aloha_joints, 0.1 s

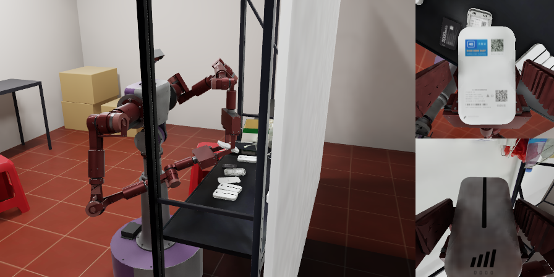R joints 98 -71 -116 -111 54 5 147, 457 -75 149, 79 56 25, -57 82 -2, 63. L joints -33 105 20 -59 -133 84 -102, 472 -64 177, -1 -1 -100, 57 -82 0, 73. Camera 938 -1681 816, -32 88 -34, 94 34 0
[-0.577, 1.839, 0.357, -1.037, -2.322, 1.467, -1.775, 0.80, 1.709, -1.242, -2.027, -1.945, 0.949, 0.088, 2.568, 0.68]

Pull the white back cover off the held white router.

[-0.577, 1.839, 0.357, -1.037, -2.322, 1.467, -1.775, 0.78, 1.709, -1.242, -2.027, -1.945, 0.949, 0.088, 2.568, 0.23]
